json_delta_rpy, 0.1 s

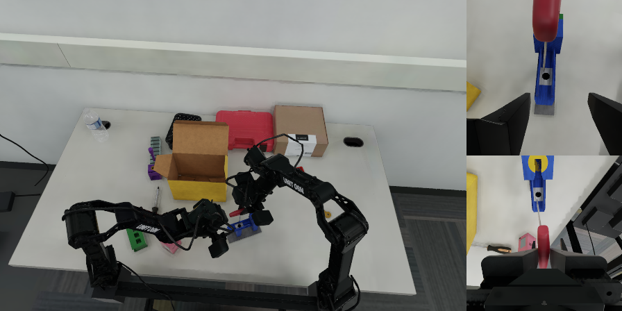R 229 -55 250, -28 43 -86, -90 -43 8, 14. L 188 0 188, 33 -60 -73, -88 -48 0, 49. Camera -138 -41 1136, 55 3 -84, 9 -100 2

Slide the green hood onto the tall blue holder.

{"right": {"rotation": {"roll": -0.3, "pitch": 0.5, "yaw": 0.0}, "grip": 0.00}, "left": {"position": {"x": 0.2, "y": 0.3, "z": -0.1}, "grip": 0.63}}
